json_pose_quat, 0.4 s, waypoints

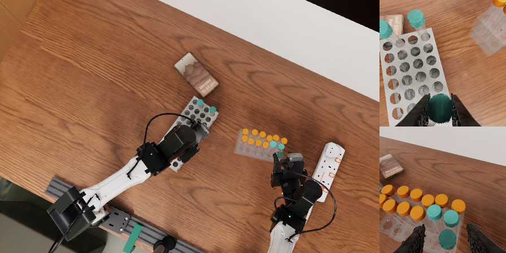R 417 -206 159, 77 48 -43, 52 -86 -3, 38. L 350 68 159, 57 -26 -78, -42 -91 -1, 20. Camera 159 -11 1470, 16 8 -98, 44 -90 0
{"right": {"position": [0.417, -0.206, 0.159], "rotation": [0.156, -0.818, -0.218, -0.510], "gripper": 0.038}, "left": {"position": [0.350, 0.068, 0.159], "rotation": [0.068, 0.921, -0.207, 0.322], "gripper": 0.020}}

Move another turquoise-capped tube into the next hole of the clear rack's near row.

{"right": {"position": [0.370, -0.157, 0.232], "rotation": [0.209, -0.774, -0.309, -0.512]}, "left": {"position": [0.352, 0.057, 0.268], "rotation": [0.090, 0.901, -0.241, 0.351], "gripper": 0.015}}
